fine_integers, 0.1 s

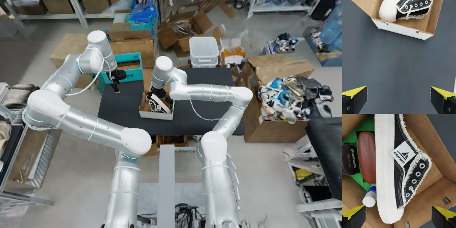R 742 142 165, 17 24 -95, -70 71 5, 85. L 739 392 270, 0 0 -100, -99 -12 0, 85. Camera -117 -18 1266, 53 2 -85, 0 -100 -2
74169,14170,16513,-10770,26671,2360,8491,73881,39233,26995,-23495,20801,39,8498

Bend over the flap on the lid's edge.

74632,14308,18201,-10917,26619,2355,4970,73881,39236,26998,-23524,20792,24,8510
